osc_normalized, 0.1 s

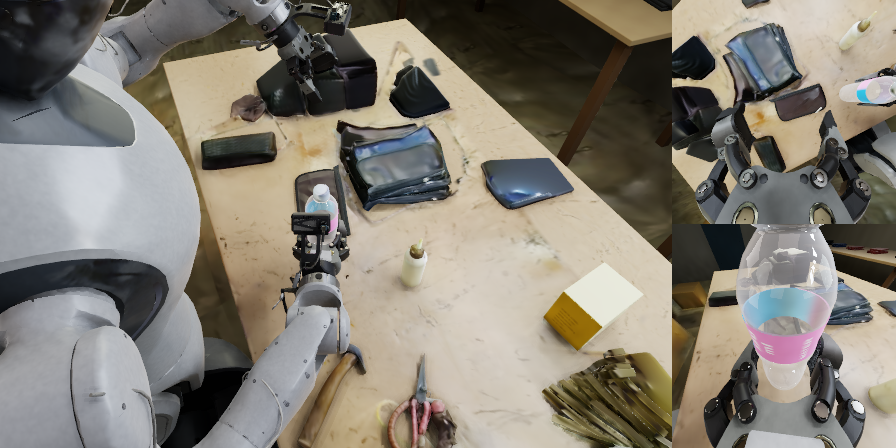R 338 124 131, 35 93 -11, 94 -35 1, 69. L 415 326 325, 52 -23 -82, -51 -86 -7, 94. Camera 173 -413 831, 22 59 -78, 94 -34 0

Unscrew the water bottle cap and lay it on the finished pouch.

[0.000, 0.086, 0.002, 0.004, 0.000, -0.013, 0.17, -0.036, -0.009, -0.003, 0.064, 0.073, -0.047, -0.32]
